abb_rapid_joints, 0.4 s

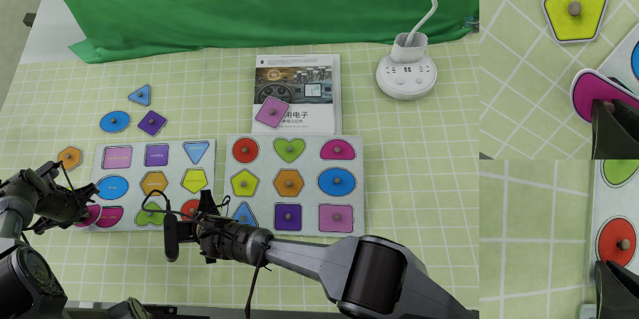R joints 71 128 -93 -22 36 -13, 219 186 20, 33 33 -88, 92 9 38, 4. L joints 36 87 -46 -3 46 -2, 220 452 48, 9 3 -100, 64 -76 3, 12. Camera 1 -5 837, 41 13 -90, 6 -99 -12
T_ROB_R: MoveAbsJ [70.9,128.4,-93.3,-22.0,35.7,-13.2], vmax, fine, tool0;
T_ROB_R: g_MoveTo 4.0;
T_ROB_L: MoveAbsJ [36.4,86.8,-46.2,-2.7,46.0,-1.7], vmax, fine, tool0;
T_ROB_L: g_MoveTo 11.9;

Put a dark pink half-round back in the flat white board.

T_ROB_R: MoveAbsJ [70.9,129.0,-93.4,-21.6,36.7,-13.4], vmax, fine, tool0;
T_ROB_R: g_MoveTo 4.3;
T_ROB_L: MoveAbsJ [29.0,87.2,-42.4,-3.7,41.4,-1.0], vmax, fine, tool0;
T_ROB_L: g_MoveTo 7.6;
